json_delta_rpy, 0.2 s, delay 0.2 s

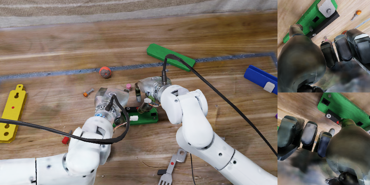R 554 -41 54, 5 26 -96, -99 14 -1, 21, tips -8 -143 243, -8 -172 243, 5 -144 145, 30 -140 147, 46 -147 132. L 533 15 59, 22 -3 -97, 97 -4 23, 69, tips -54 126 237, -53 207 234, -22 150 141, 1 149 140, 15 160 128. Camera 29 42 881, 57 -9 -82, -15 -99 0

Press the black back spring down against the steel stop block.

{"right": {"grip": 0.25}, "left": {"position": {"x": -0.7, "y": 1.2, "z": -7.3}, "rotation": {"roll": 0.0, "pitch": 0.2, "yaw": 0.1}, "grip": 0.74}}
